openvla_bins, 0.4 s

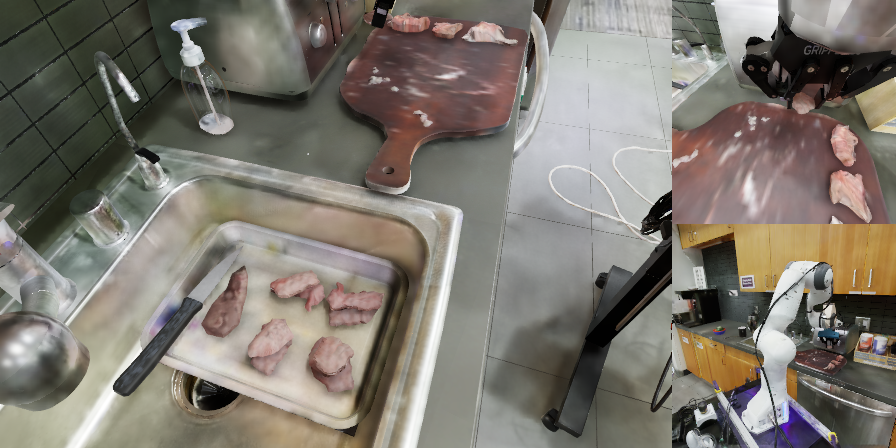R 74 -359 714, -20 57 80, 13 -79 59, 43. Camera 422, -7 -63 -78

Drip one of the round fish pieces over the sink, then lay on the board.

132 130 145 128 129 129 6
